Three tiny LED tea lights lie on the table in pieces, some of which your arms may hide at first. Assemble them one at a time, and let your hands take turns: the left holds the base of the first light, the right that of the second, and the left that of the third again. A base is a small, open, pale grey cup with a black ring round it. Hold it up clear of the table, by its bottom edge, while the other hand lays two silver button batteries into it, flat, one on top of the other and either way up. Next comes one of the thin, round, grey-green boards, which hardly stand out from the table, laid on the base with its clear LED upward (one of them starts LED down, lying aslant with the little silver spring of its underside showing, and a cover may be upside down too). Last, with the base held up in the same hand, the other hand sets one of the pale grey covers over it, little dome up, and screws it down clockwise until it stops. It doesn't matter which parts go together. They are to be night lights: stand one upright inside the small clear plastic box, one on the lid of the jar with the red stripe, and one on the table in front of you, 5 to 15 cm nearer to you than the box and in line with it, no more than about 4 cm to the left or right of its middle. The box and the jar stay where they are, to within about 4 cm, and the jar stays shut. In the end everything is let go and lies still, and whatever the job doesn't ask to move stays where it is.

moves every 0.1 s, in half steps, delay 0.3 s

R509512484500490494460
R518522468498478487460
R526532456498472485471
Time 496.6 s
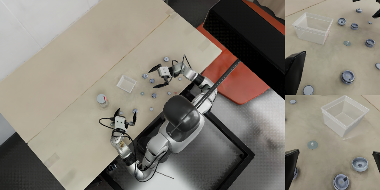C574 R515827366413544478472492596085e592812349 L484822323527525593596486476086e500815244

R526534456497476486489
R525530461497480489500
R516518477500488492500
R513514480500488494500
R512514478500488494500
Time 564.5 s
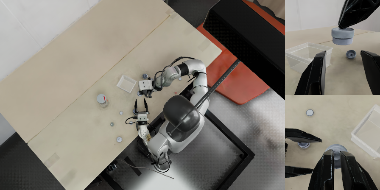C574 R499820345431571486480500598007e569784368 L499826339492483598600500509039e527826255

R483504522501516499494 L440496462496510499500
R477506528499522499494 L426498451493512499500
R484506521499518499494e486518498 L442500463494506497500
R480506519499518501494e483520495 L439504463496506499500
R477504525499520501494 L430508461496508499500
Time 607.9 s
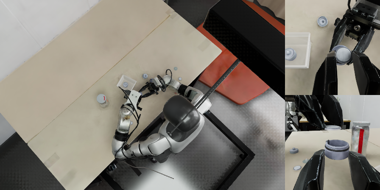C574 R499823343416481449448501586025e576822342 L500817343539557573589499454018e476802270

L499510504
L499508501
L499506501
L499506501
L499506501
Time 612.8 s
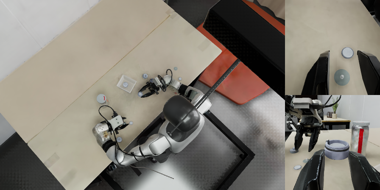C574 R499823344416481450449501586025e576822342 L483838310574558534542501409031e477799261

L510518501
L511520499e496494507
L511518499e496492507
L508514500
L504512496
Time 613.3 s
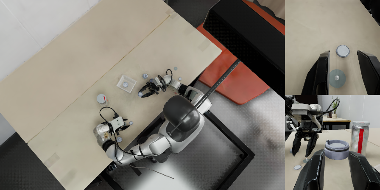C574 R499823344416481450449501586025e576822342 L485842309575557532539499408031e477799262

L500506497
hold
hold
hold
hold
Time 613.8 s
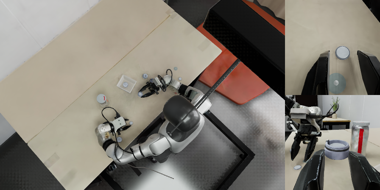C574 R499823344416481450449501586025e576822342 L486844309576558531539499408031e476798263

hold
hold
hold
L506508503
L512514505
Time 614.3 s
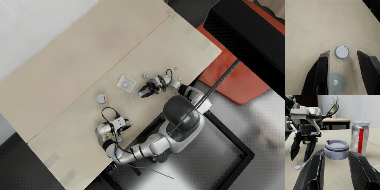C574 R499823344416481450449501586025e576822342 L486844309576557531539499408031e476798263

L511518502
L510520501
L506516500
L501512499
L498508496
L501506496
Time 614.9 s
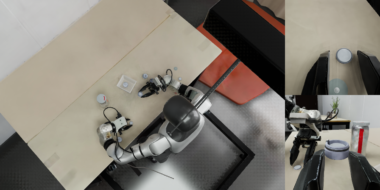C574 R499823344416481450449501586025e576822342 L488847310576557532540499408031e477800264

L501504496500502500468e495492506
L501504496499502501468e495492506
L500504497497498500483
L500506494497498500483
L500506494497500500483
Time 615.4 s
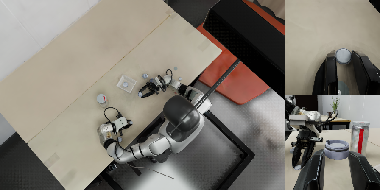C574 R499823344416481450449501586025e576822342 L488847310576557532539500408018e477800264

L498490496
L500478497
L503462497
L505450507
L503460508
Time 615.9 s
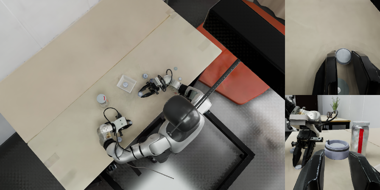C574 R499823344416481450449501586025e576822342 L488847309575557532540499408018e476799264

L506478511
L502488510
L499490510
L499490510
L499490510
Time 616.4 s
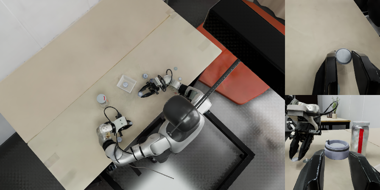C574 R499823344416481450449501586025e576822342 L488842308576558530539497408018e476794262

L499492507
L499494504
L500496503
hold
hold
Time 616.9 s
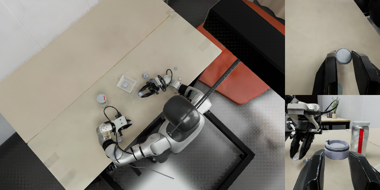C574 R499823344416481450449501586025e576822342 L488841309576557531539498408018e476794262

hold
hold
L504478525500490500490
L509456549500480500490
L519436574499474499490
L525428585497472497490
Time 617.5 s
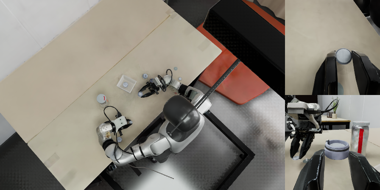C574 R499823344416481450449501586025e576822342 L488840310575557532540499408018e475793262

L533424595497472497490
L534426596496470496490
L534446582496476496490
L530466562496482496490
L522482544496486499490
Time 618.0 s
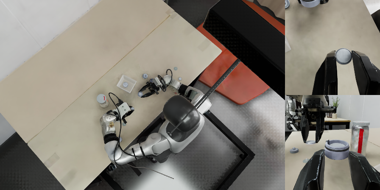C574 R499823344416481450449501586025e576822342 L491825328567558547557501418018e474786263

L519486536499488499490
L516486530500492500490
L512486525500494500490
L508490518
L509498514
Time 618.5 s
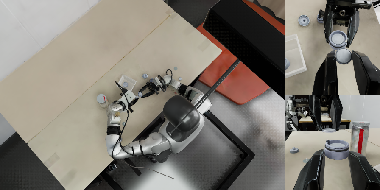C574 R499823344416481450449501586025e576822342 L497818340561558554567498426018e472784269

L510502512
L512504514
L512506514
L513508512
L509506508
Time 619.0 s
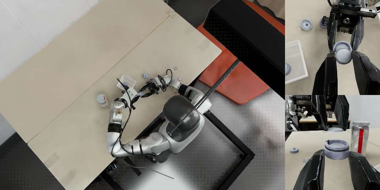C574 R499823344416481450449501586025e576822342 L499818343560558555569498427018e472784272

L503504506
hold
hold
hold
hold
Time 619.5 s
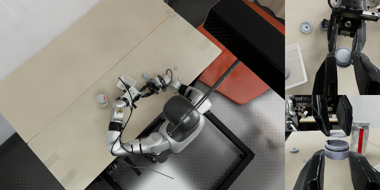C574 R499823344416481450449501586025e576822342 L500818345560558555569498427018e472785274

hold
hold
hold
hold
R499498499
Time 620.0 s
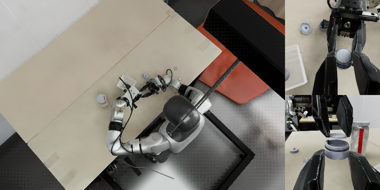C574 R499823344416481450449501586025e576822342 L501819345561558555568498427018e472785274

R496496499
R497496497
hold
hold
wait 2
L500500500500500500515
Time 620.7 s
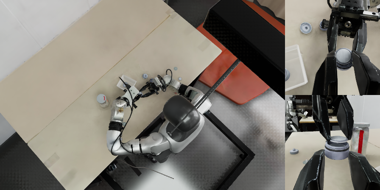C574 R499823343416480450448501586025e576822342 L501819345560558555568498427018e472785274

L500500500500500500515
L500500500500500500511
hold
hold
hold
hold
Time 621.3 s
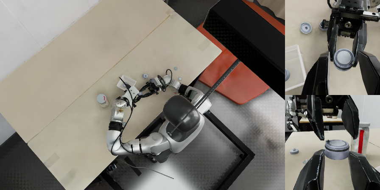C574 R499823343416480450448501586025e576822342 L501819345560558555568498427031e472785274

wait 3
L495492493
L488486486
L474496466500496500500
L465510449503494500500
L465516444503494500500
L469518445504496501487
L470522443503498500487
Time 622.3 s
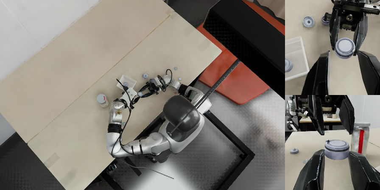C574 R499823343416481450448501586025e576822342 L496819341558559556571498429031e472784270

L472524445503498500492
L469528445503496500500
L468534441501494501500
L469532442501494501500
L468534441501494501500
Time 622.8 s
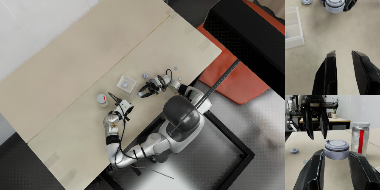C574 R499823343416481450448501586025e576822342 L489824328555559559574498432018e475782259

L465536438500492500500
L465536441500492500500
L468532443500494500500
L469530448500494500500
L474526452500494500500
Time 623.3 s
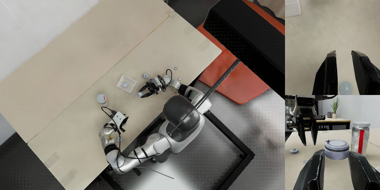C574 R499823343416481450448501586025e576822342 L482832316552559562577499436018e478782253

L478522461500494500500
L484518467
L494518483
L501518493
L506520500
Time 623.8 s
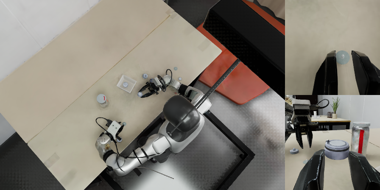C574 R499823343416481450448501586025e576822342 L476838307549559564579500439018e479784251

L507520498
L507520498
L506520497
L506518497
L503514494
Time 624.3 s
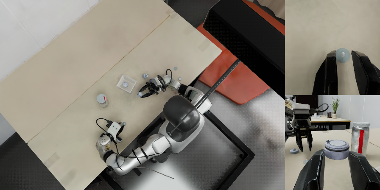C574 R499823343416481450448501586025e576822342 L476841307550558565579501439018e479786252

L501510493
L501506490
L501506490
L501506490
L500506492
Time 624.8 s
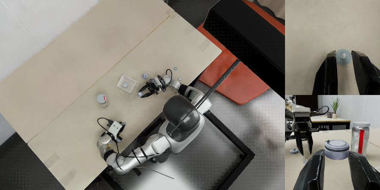C574 R499823343416481450448501586025e576822342 L477843308550558564579500439018e478787252

L501504493
L500502494
hold
hold
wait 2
L503506506
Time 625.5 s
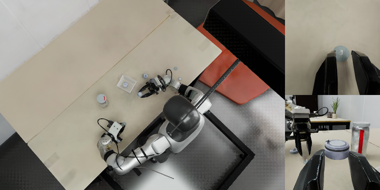C574 R499823343416481450448501586025e576822342 L477843307549559564580499439018e478787252

L506514511
L506518511
L506520508
L502514504
L500510503
L499508501
L501506501
L501504501500500500482
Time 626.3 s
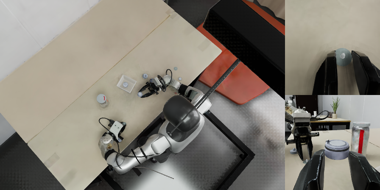C574 R499823343416481450448501586025e576822342 L478846308549559564580499440018e478789253

L501502501500500500482
L501502501500500500495
hold
hold
hold
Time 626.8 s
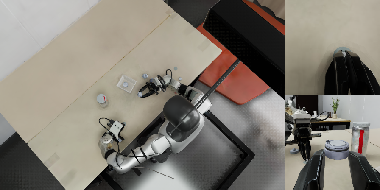C574 R499823343416481450448501586025e576822342 L478847309549559564580499440003e478790253

L501488499
L501476499
L514452518
L522436541
L534426555
L537428555
L527452536
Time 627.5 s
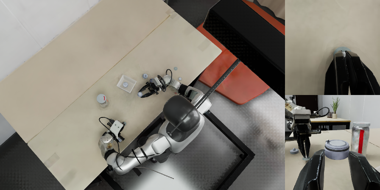C574 R499823343416481450448501586025e576822342 L479842309549560564580499440003e478786252

L512478516
L502492507
L497492506
L497492506
L499492507
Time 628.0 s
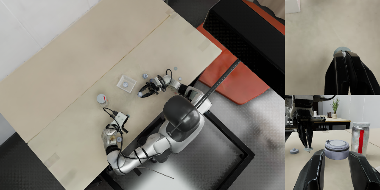C574 R499823343416481450448501586025e576822342 L484833317549560563580498440003e478780252

L499494504
L500496503
hold
hold
hold
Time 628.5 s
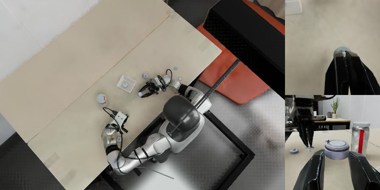C574 R499823343416481450448501586025e576822342 L483832317549559564580499440003e478780252

hold
L511484518
L520468534500502500497
L532456554
L537452561497502500497
L546452569
L546456569496502499497
L539470558
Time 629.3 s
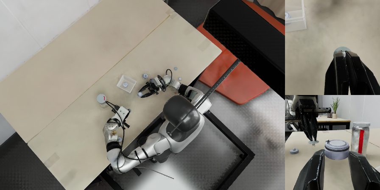C574 R499823343416481450448501586025e576822342 L487825325549559564579500439003e477780254

L529484545
L520494534
L517494529
L512494522
L506496517500500500497
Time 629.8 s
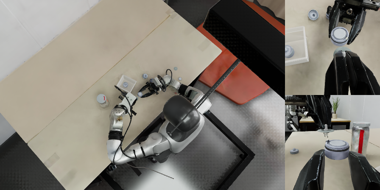C574 R499823343416481450448501586025e576822342 L496817338551559563578499438003e474781264

L506500514
L506504514
L505506515
L505508515
L506510514
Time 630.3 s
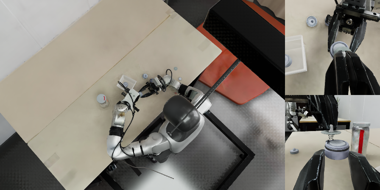C574 R499823343416481450448501586025e576822342 L499817342552559562578498437003e473783268

L502508510
L497504506
L496502504
L497502503
hold
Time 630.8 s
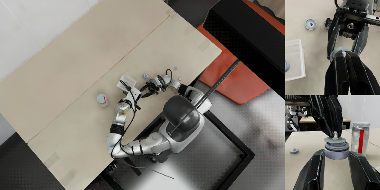C574 R499823343416481450448501586025e576822342 L501818344552559562578498437003e472784271

hold
hold
hold
hold
hold
R503500500
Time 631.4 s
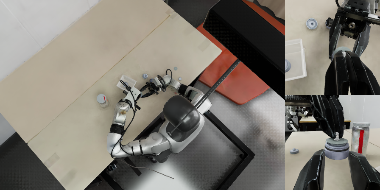C574 R499823343416481450448501586025e576822342 L501818345551559562578498437003e472784271

R504500498
hold
hold
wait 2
R500502503
R499502504
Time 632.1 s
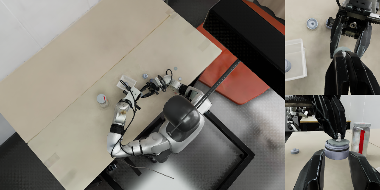C574 R499823343416481449448501586025e576822342 L501818345551559562578498437003e472784271

R499502504
hold
hold
hold
R499496501
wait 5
L500500500500500500514
L500500500500500500513
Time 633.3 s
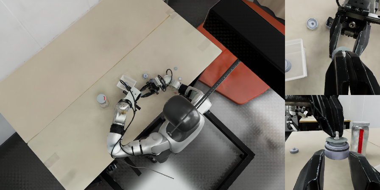C574 R499823344416481450449501586025e576822342 L501818345551559562578498437003e472784271

L500500500500500500509
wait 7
L495492493
L488486486
L477494463499500501500
L470502443499502501500
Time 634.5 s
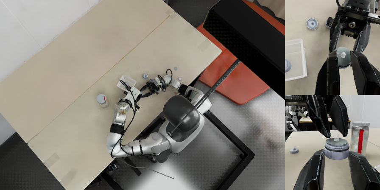C574 R499823344416481450449501586025e576822342 L501818345551559562578499437015e472784270

L466510431497500503500
L478506453
L484508453501504501506
L478514444500504503506
L468522431
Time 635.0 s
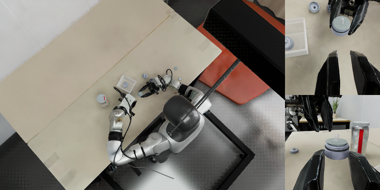C574 R499823344416481450449501586025e576822342 L493819335548562562580498440015e474780261

L481516453499502501500
L479516451
L475520442496500502500
L466526428
L476518449
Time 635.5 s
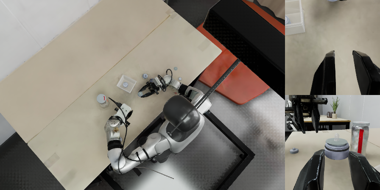C574 R499823344416481450449501586025e576822342 L488822323548563561579499439020e478776253

L475520447499500501500
L472524439496500502500
L464528424494498503500
L473520443
L472520442494498503500
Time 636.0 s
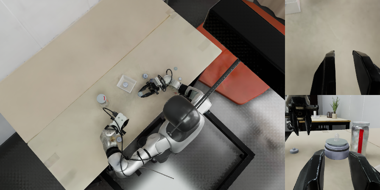C574 R499823344416481450449501586025e576822342 L482827311547565560579500439020e481774249

L470524435494498503500
L467530424493496502500
L473522440496496502500
L477518452496496502500
L479516454
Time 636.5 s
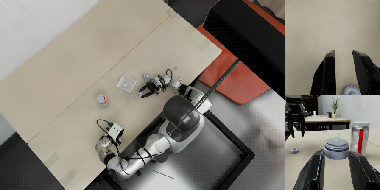C574 R499823344416481450449501586025e576822342 L476832298545568558579500439020e482773248

L479516454
L483514460
L484510464496496502500
L489510468494496500500
L490508472494496500500
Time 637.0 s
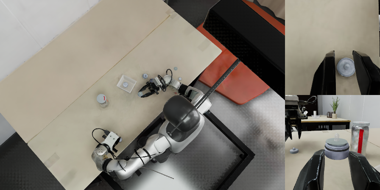C574 R499823344416481450449501586025e576822342 L471835290544569558579500439020e482776248

L492510473496496499500
L492508473496496499500
L490510472494496500500
L492506476494496500500
L496506480
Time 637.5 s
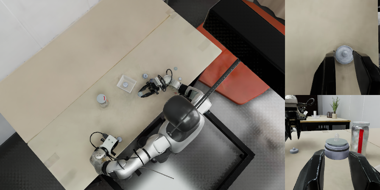C574 R499823344416481450449501586025e576822342 L469837286544569557579501439020e481778248

L498504485
L499504486
L501504487
L501504487
L499502489
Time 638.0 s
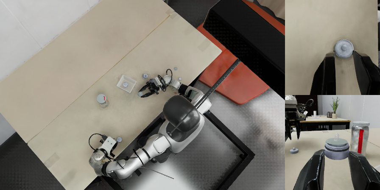C574 R499823344416481450449501586025e576822342 L468837284543570557579501439020e481779248

L498500493
L498500496
hold
hold
hold
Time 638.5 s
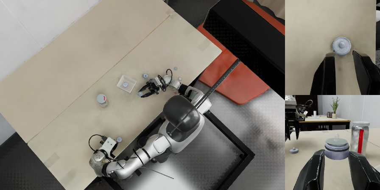C574 R499823344416481450449501586025e576822342 L468838283543570557580499440020e481779248

hold
L509514511
L518526522
L522534523
L521534522
L513528515
L510524509
L506518505
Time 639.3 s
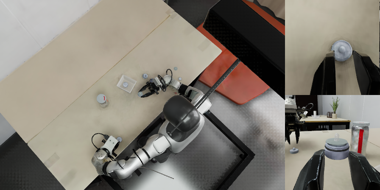C574 R499823344416481450449501586025e576822342 L470841285543571556580499440020e481780248

L503514503
L501508501
L501506501
L501506501
L501506501
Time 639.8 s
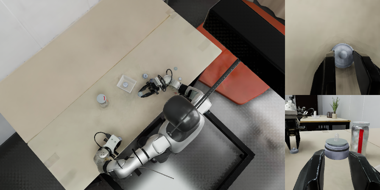C574 R499823344416481450449501586025e576822342 L472845287543571556580499440020e480782249

L503506500500500500479
L503506500500500500479
L501506501499498499491
L501506501499498499493
L501504501499498499493
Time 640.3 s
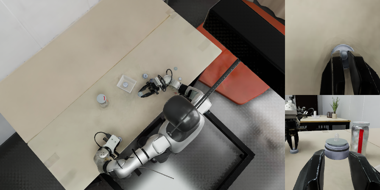C574 R499823344416481450449501586026e576822342 L472845287543570557580500440008e480782249

L501504501499500499493
L501492501
L501478501
L512456519
L519436542
L531428558
L535430559
